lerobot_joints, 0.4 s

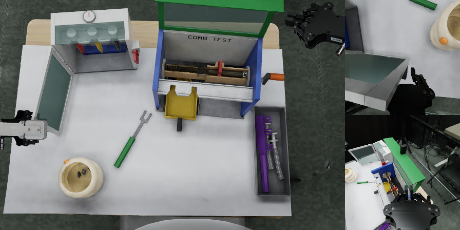R joints 100 71 -93 -97 76 30 38, 509 -192 401, 47 73 -49, 84 -54 0, 5. L joints -41 90 65 -96 -19 -9 -58, 341 392 115, 17 -41 -89, -98 2 -20, 35. Camera 176 40 1036, 22 0 -98, 1 -100 0
{"right_j1.pos": 100.5, "right_j2.pos": 70.6, "right_j3.pos": -93.5, "right_j4.pos": -96.7, "right_j5.pos": 75.9, "right_j6.pos": 30.3, "right_j7.pos": 37.6, "right_grip.pos": 7, "left_j1.pos": -41.1, "left_j2.pos": 90.4, "left_j3.pos": 64.5, "left_j4.pos": -95.8, "left_j5.pos": -19.1, "left_j6.pos": -9.1, "left_j7.pos": -57.6, "left_grip.pos": 50}

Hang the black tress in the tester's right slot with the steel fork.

{"right_j1.pos": 100.5, "right_j2.pos": 70.6, "right_j3.pos": -93.5, "right_j4.pos": -96.7, "right_j5.pos": 75.9, "right_j6.pos": 30.3, "right_j7.pos": 37.6, "right_grip.pos": 6, "left_j1.pos": -41.2, "left_j2.pos": 90.4, "left_j3.pos": 64.4, "left_j4.pos": -95.3, "left_j5.pos": -19.2, "left_j6.pos": -9.2, "left_j7.pos": -57.5, "left_grip.pos": 51}
